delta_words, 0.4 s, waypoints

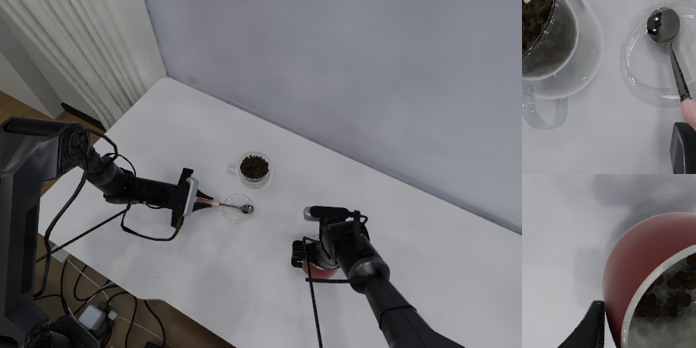R 148 734 212, 2 99 14, 100 0 -8, 91. L -125 778 371, 76 63 15, -19 44 -88, 10. Camera 823, 1 86 51, 100 -2 0

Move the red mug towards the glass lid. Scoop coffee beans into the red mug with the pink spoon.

R left 38 down 19 away 33 tipnear 1 ccw 3 close 21 L right 0 close 10
